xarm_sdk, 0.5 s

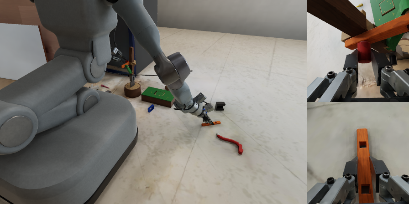R 283 -631 11, 42 -57 -70, -81 -59 0, 17. L 413 42 263, 38 -74 -56, -78 8 -63, 17. Camera -670 -640 755, 76 33 -56, 40 -92 0
right.set_servo_cartesian([282.6, -631.0, 11.1, 179.9, -45.2, -53.8])
right.set_gripper_position(143)
left.set_servo_cartesian([413.1, 41.7, 263.0, -131.8, -32.9, -126.9])
left.set_gripper_position(145)

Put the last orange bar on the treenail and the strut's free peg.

right.set_servo_cartesian([282.2, -631.2, 51.5, 179.9, -45.2, -53.8])
right.set_gripper_position(0)
left.set_servo_cartesian([413.0, 41.6, 263.1, -131.9, -32.9, -126.8])
left.set_gripper_position(0)
